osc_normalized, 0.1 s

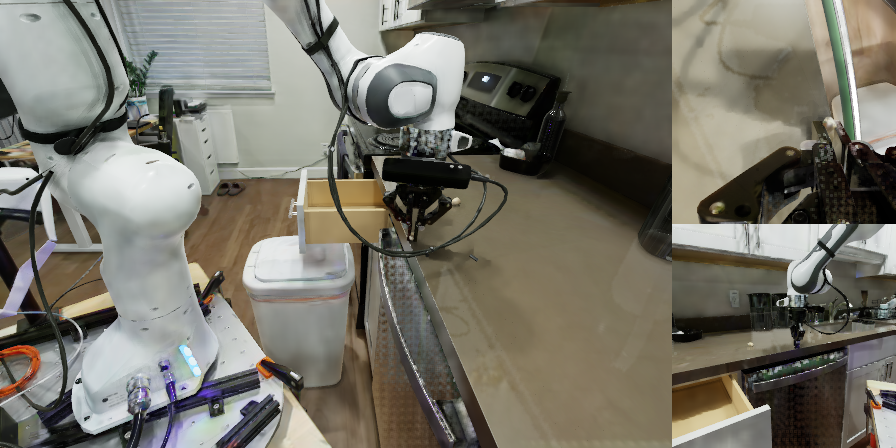R 447 -150 13, 0 0 -100, -60 80 0, 8. Camera -27 -492 350, 55 68 -49, 78 -63 0

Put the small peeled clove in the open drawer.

[0.031, 0.076, 0.045, -0.001, 0.001, 0.009, 1.00]
